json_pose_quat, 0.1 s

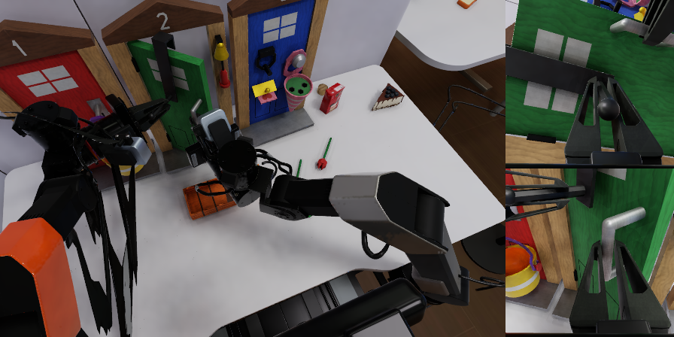R 438 58 237, 97 24 -1, 24 -97 -1, 9. L 466 107 268, 35 -94 -3, -28 -7 -96, 11. Camera 66 70 677, 46 -16 -88, -34 -94 0
{"right": {"position": [0.438, 0.058, 0.237], "rotation": [0.089, -0.707, -0.082, -0.697], "gripper": 0.009}, "left": {"position": [0.466, 0.107, 0.268], "rotation": [0.023, -0.229, 0.682, -0.695], "gripper": 0.011}}

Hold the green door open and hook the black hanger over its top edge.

{"right": {"gripper": 0.003}, "left": {"position": [0.468, 0.106, 0.254], "rotation": [0.026, -0.224, 0.672, -0.705], "gripper": 0.000}}
